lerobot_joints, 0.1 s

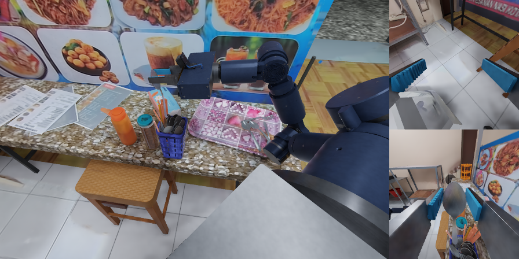R joints 127 -68 81 118 -130 65 -1, 533 -272 388, 78 61 -15, 61 -79 -4, 36. L joints -81 -95 98 -77 28 22 -25, 580 421 -158, 75 1 -66, -1 -100 -3, 91. Torso joints 557. Base. Head -42 50. Camera 133 -55 682, 48 -43 -76, -67 -74 -1
{"right_j1.pos": 127.0, "right_j2.pos": -67.8, "right_j3.pos": 81.1, "right_j4.pos": 117.6, "right_j5.pos": -129.5, "right_j6.pos": 64.8, "right_j7.pos": -1.0, "right_grip.pos": 39, "left_j1.pos": -81.4, "left_j2.pos": -95.1, "left_j3.pos": 98.4, "left_j4.pos": -76.6, "left_j5.pos": 27.9, "left_j6.pos": 22.2, "left_j7.pos": -24.7, "left_grip.pos": 99, "t1.pos": 556.6, "forward.pos": 0.0, "left.pos": 0.0, "turn_left.pos": 0.0, "pan.pos": -42.1, "tilt.pos": 50.0}

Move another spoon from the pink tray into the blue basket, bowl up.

{"right_j1.pos": 124.2, "right_j2.pos": -67.8, "right_j3.pos": 82.7, "right_j4.pos": 116.6, "right_j5.pos": -127.9, "right_j6.pos": 62.0, "right_j7.pos": -4.0, "right_grip.pos": 0, "left_j1.pos": -81.4, "left_j2.pos": -95.1, "left_j3.pos": 98.4, "left_j4.pos": -76.6, "left_j5.pos": 27.9, "left_j6.pos": 22.2, "left_j7.pos": -24.7, "left_grip.pos": 99, "t1.pos": 556.6, "forward.pos": 0.0, "left.pos": 0.0, "turn_left.pos": 0.0, "pan.pos": -42.1, "tilt.pos": 50.0}
